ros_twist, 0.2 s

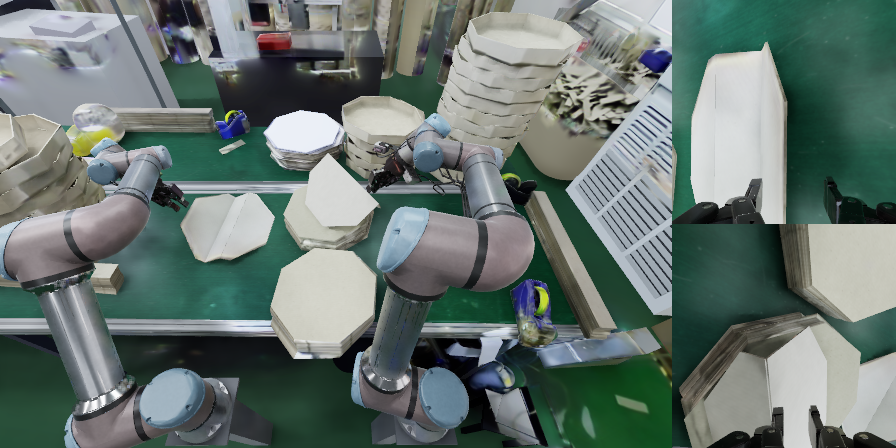R 639 -191 250, 3 54 -84, -41 77 48, 23. L 667 545 121, -6 -53 -85, 10 84 -53, 52. Camera -116 -54 970, 63 -1 -77, 0 -100 1

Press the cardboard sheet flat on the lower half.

right_twist: {linear: {x: 0.054, y: 0.027, z: -0.010}, angular: {x: -0.17, y: 0.05, z: 0.10}}
right_gripper: {position: 0.023}
left_twist: {linear: {x: 0.000, y: 0.000, z: 0.000}, angular: {x: 0.00, y: 0.00, z: 0.00}}
left_gripper: {position: 0.052}
